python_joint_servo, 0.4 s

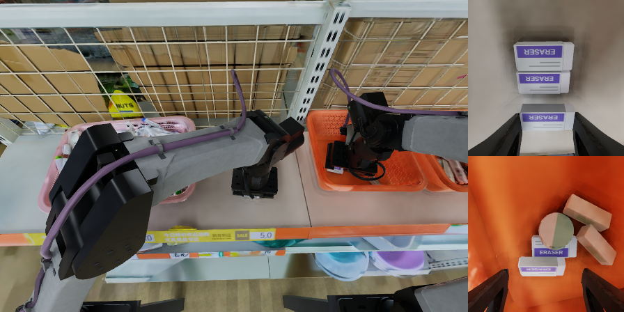R joints 4 99 56 -33 5 18, 340 -299 38, 25 -7 -97, -25 -97 0, 61. L joints -53 134 109 -65 1 -46, 267 -50 32, -1 0 -100, -12 -99 0, 41. Camera 56 2 554, 53 -1 -85, -2 -100 0
right.servo_j([0.072, 1.729, 0.976, -0.575, 0.086, 0.319])
right.gripper.move(0.061)
left.servo_j([-0.927, 2.341, 1.902, -1.141, 0.013, -0.810])
left.gripper.move(0.041)

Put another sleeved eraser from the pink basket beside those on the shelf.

right.servo_j([0.082, 1.754, 0.963, -0.538, 0.100, 0.317])
right.gripper.move(0.062)
left.servo_j([-0.924, 2.352, 1.873, -1.107, 0.006, -0.790])
left.gripper.move(0.035)
